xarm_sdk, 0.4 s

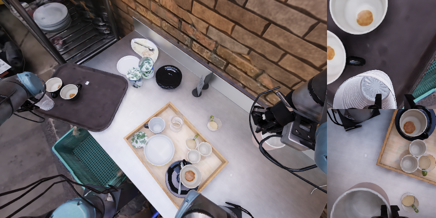R 324 -272 329, -1 -3 -100, 39 92 -4, 7. L 398 660 93, 9 4 -100, -92 -37 -10, 32. Camera 165 3 766, 39 5 -92, 13 -99 0
right.set_servo_cartesian([323.9, -271.6, 329.4, -177.9, 0.1, 156.8])
right.set_gripper_position(71)
left.set_servo_cartesian([398.2, 660.0, 93.4, -174.3, 0.4, -68.0])
left.set_gripper_position(313)

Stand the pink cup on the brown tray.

right.set_servo_cartesian([323.7, -271.5, 328.3, -177.9, 0.0, 156.7])
right.set_gripper_position(3)
left.set_servo_cartesian([395.4, 672.2, 145.7, -174.4, 0.4, -68.0])
left.set_gripper_position(326)
